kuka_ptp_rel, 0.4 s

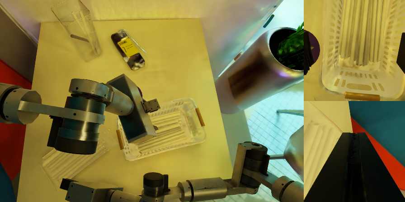R joints 134 -107 -144 -83 12 40 -69, 154 205 111, 24 87 -42, 12 41 91, 0. L joints -5 89 -17 -86 -80 76 -33, 319 -58 230, 9 -30 -95, -96 -29 0, 72. Camera 190 -35 750, 32 -8 -94, -9 -99 5

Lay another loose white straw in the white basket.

L: PTP_REL {A1 0.26, A2 -1.17, A3 -1.98, A4 -1.14, A5 -0.57, A6 2.82, A7 -0.34}
L: GRIP(72.0)
